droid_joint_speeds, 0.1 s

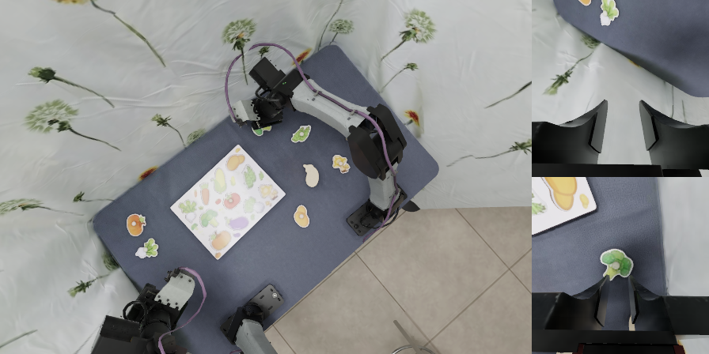R joints 7 121 92 -45 -27 -64, 438 -147 51, 17 48 -86, 96 -27 4, 30. L joints 28 65 72 -74 3 97, 202 389 233, 36 14 -92, -86 -32 -39, 49. Camera 211 25 964, 9 -7 -99, -63 -78 0

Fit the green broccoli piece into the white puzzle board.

[0.00, -0.02, -0.02, 0.01, 0.02, 0.00, 0.65, 0.03, 0.02, 0.02, -0.06, 0.04, 0.03, 0.43]
